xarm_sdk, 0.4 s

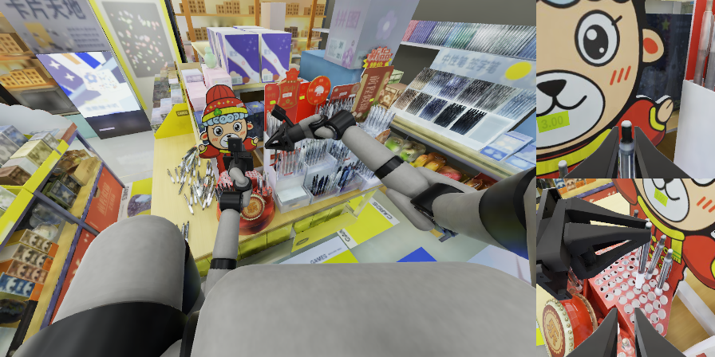R 579 46 332, 12 84 -53, 99 -15 -1, 11. L 606 144 304, 99 -6 10, -6 -100 -1, 10. Base. Camera 64 63 676, 71 -3 -71, -2 -100 2
right.set_servo_cartesian([579.1, 46.3, 331.6, -179.2, -58.3, 80.9])
right.set_gripper_position(99)
left.set_servo_cartesian([605.9, 144.4, 303.6, -3.0, -84.3, 179.6])
left.set_gripper_position(91)
base.move(0.0, 0.0, 0.0)

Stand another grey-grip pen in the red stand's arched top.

right.set_servo_cartesian([579.2, 46.1, 331.5, -179.1, -58.3, 80.7])
right.set_gripper_position(105)
left.set_servo_cartesian([605.1, 144.5, 293.3, -0.2, -84.5, 176.9])
left.set_gripper_position(0)
